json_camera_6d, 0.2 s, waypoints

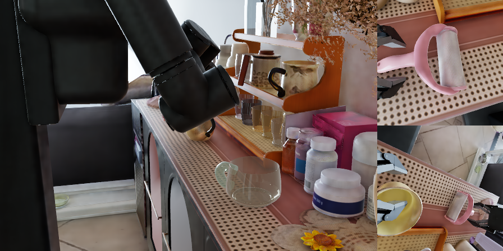R -4 -35 1155, -13 59 80, 85 -35 39, 50. L -39 -76 1477, 26 96 13, -96 26 7, 56. Camera 363, -1 -96 -27
{"right": {"position": [-0.004, -0.035, 1.155], "rotation": [-0.509, -0.732, 0.452, 0.851, -0.347, 0.395], "gripper": 0.050}, "left": {"position": [-0.039, -0.076, 1.477], "rotation": [-0.035, 0.144, -0.989, -0.964, 0.257, 0.072], "gripper": 0.056}}

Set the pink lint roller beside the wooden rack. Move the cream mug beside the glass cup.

{"right": {"position": [-0.004, -0.034, 1.155], "rotation": [-0.505, -0.735, 0.452, 0.852, -0.341, 0.397], "gripper": 0.009}, "left": {"position": [-0.036, -0.069, 1.478], "rotation": [-0.042, 0.144, -0.989, -0.964, 0.254, 0.078], "gripper": 0.016}}
